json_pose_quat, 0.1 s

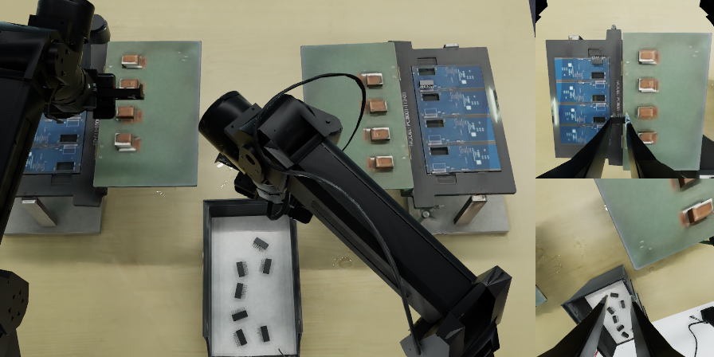R 327 -46 167, 18 -10 -98, -47 -88 0, 29. L 470 224 169, 33 2 -95, -1 -100 -2, 19. Camera 2 -23 958, 41 0 -91, -2 -100 -1
{"right": {"position": [0.327, -0.046, 0.167], "rotation": [0.024, 0.965, -0.241, 0.102], "gripper": 0.029}, "left": {"position": [0.470, 0.224, 0.169], "rotation": [0.011, -0.986, 0.006, -0.165], "gripper": 0.019}}

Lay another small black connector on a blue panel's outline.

{"right": {"position": [0.303, -0.023, 0.141], "rotation": [0.040, 0.951, -0.291, 0.094], "gripper": 0.030}, "left": {"position": [0.500, 0.250, 0.158], "rotation": [0.004, -0.987, 0.004, -0.160], "gripper": 0.007}}
